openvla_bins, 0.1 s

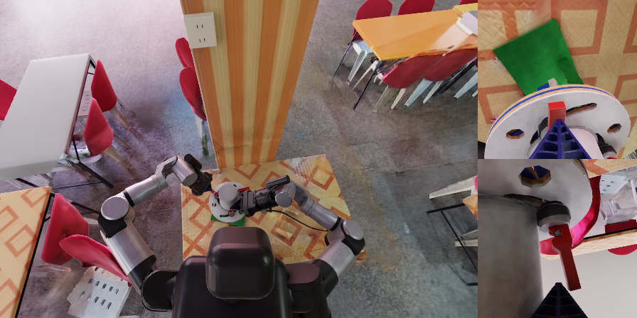R -32 232 1011, -75 36 55, -4 80 -59, 0. L -146 154 1096, 25 37 90, 54 -82 19, 0. Camera 1314, -2 -48 -88

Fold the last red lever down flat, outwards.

128 132 126 128 128 128 0 128 128 128 128 128 128 0
